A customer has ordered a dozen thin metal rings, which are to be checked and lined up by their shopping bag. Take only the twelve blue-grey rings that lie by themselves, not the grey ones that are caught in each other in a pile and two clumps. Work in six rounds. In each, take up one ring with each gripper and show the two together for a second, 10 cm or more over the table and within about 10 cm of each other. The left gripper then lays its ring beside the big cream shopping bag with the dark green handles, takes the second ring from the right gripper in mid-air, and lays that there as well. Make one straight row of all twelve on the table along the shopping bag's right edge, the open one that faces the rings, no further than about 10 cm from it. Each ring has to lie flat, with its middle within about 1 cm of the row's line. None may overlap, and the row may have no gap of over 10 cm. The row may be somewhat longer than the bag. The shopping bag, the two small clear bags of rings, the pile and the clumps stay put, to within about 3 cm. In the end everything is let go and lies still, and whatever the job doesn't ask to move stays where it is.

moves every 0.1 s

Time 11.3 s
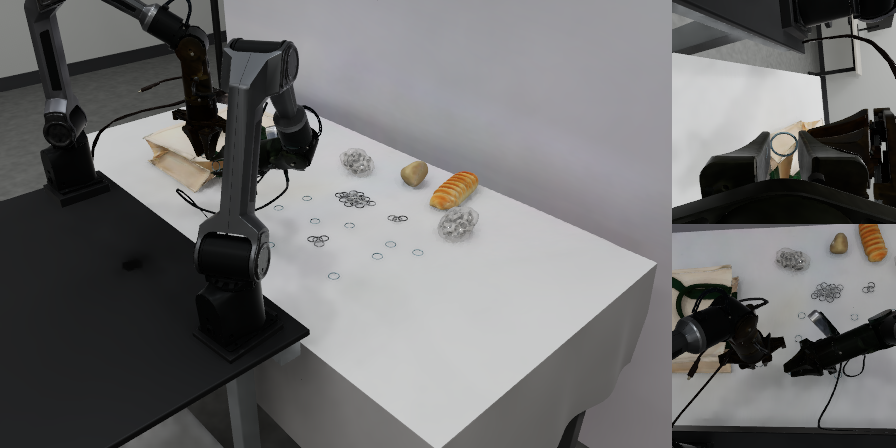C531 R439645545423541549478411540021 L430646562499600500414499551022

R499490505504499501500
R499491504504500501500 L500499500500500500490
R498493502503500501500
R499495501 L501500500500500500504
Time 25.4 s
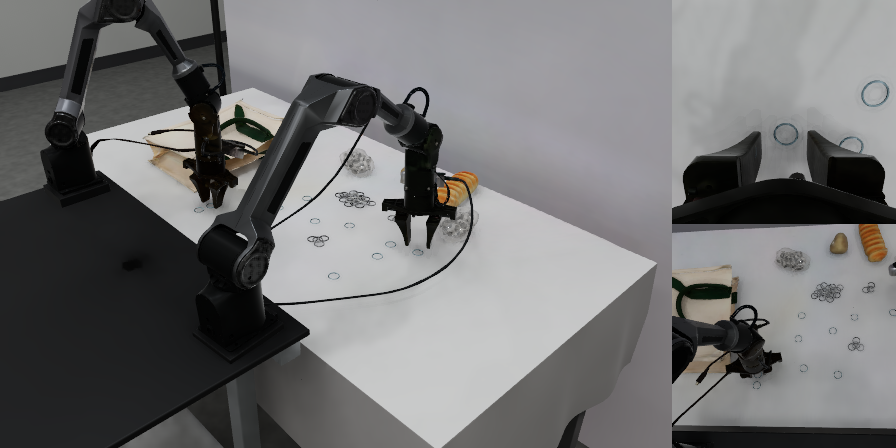C531 R542676521506600498405506532036 L429680571493600506416491553033

L526466493500503499506
L555461484499516499500
L577464476497528499500
L584475472496540499500
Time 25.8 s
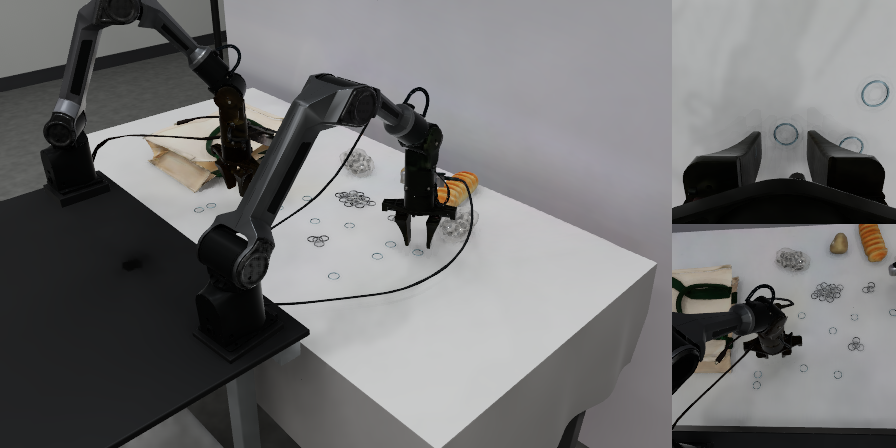C531 R542676521506600498405506532036 L449669567497600507428493569037

L578486472496546500500
L571494474496548501500
L569497475496548501500
L563499477496543500500
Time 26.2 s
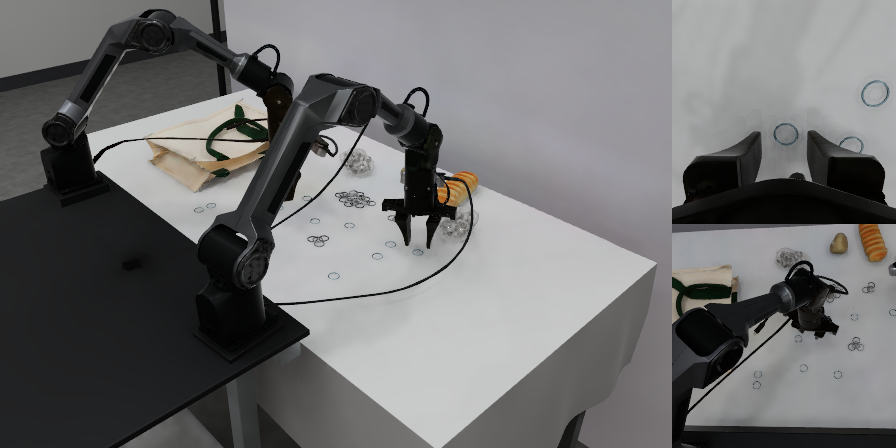C531 R542676521506600498405506532036 L475669559501600503473497596037

L556501478496537500500
L541505483497524499500
L530507487498513499500
L512512493499505500500
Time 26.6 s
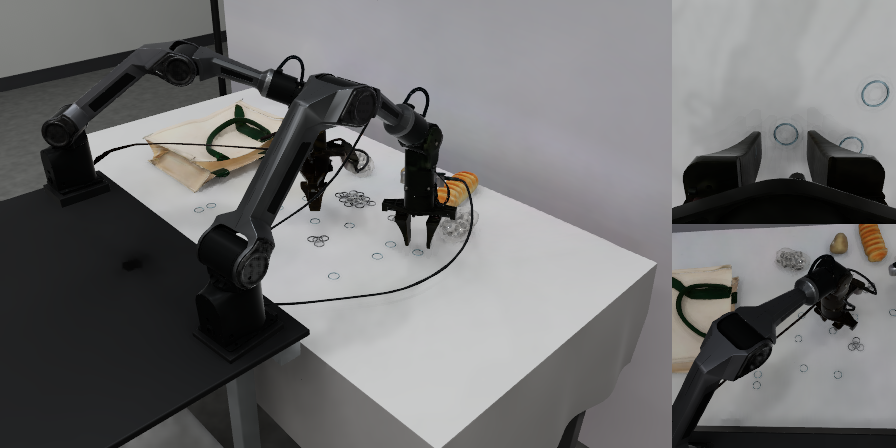C531 R542676521506600498405506532036 L489673555502600501499499600037

L500515497499502502500
L496510499
L497504499
hold
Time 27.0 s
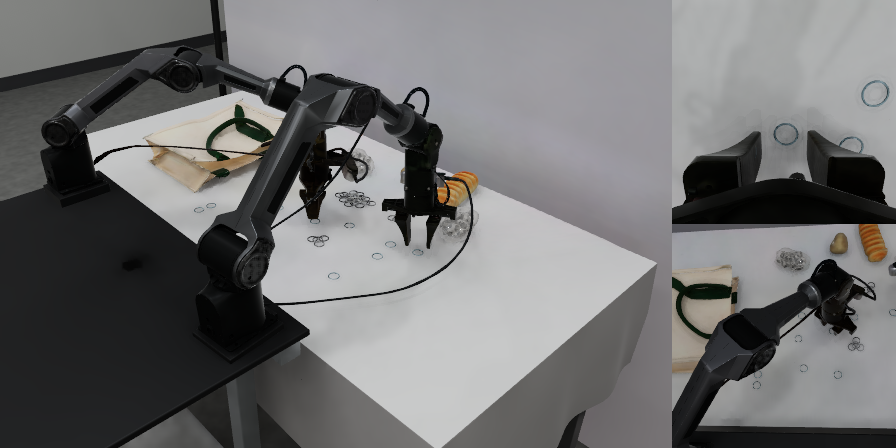C531 R542676521506600498405506532036 L488677555499600501500499600037

L502497499
L503497499
L502497499
L502497500
L502497500
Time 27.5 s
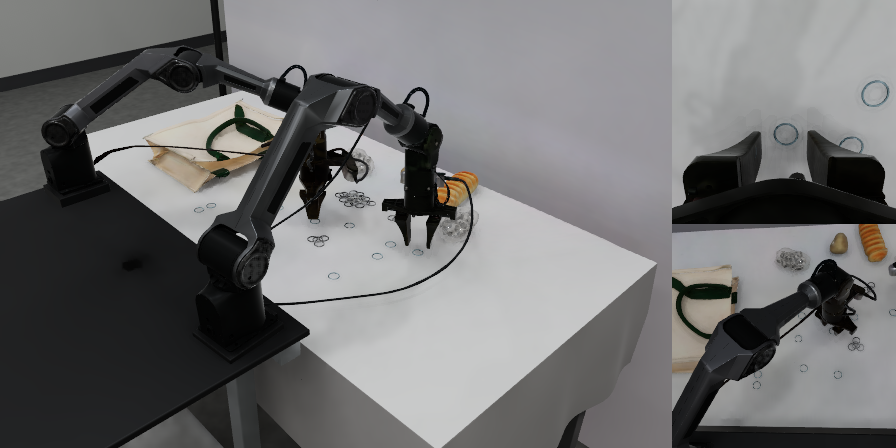C531 R542676521506600498405506532036 L488677554499600500501500600037

L502497500
L501497501
L501497501
L501498501
L501498501
L501498500
L501498500
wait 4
R500509500 L500510500
R499517499 L499519500
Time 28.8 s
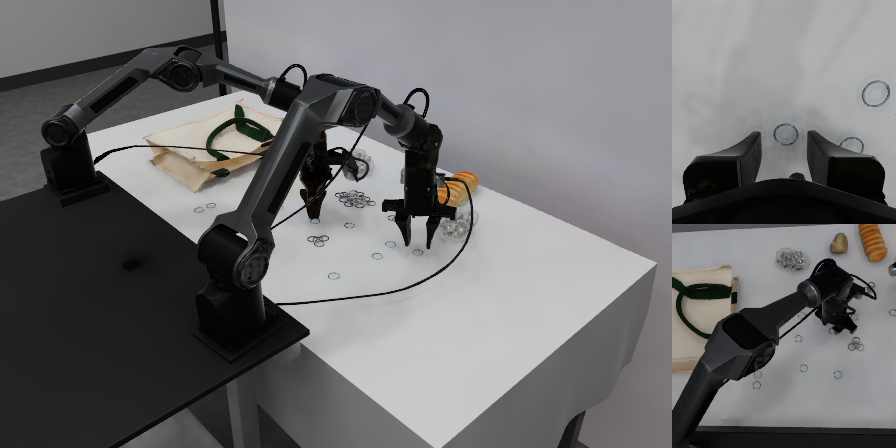C531 R542677521506600498405506532036 L489676554500600500500500600037

R499520499 L499523500
R500519499 L496526500
R500514500 L495523501
R501510501 L495518501
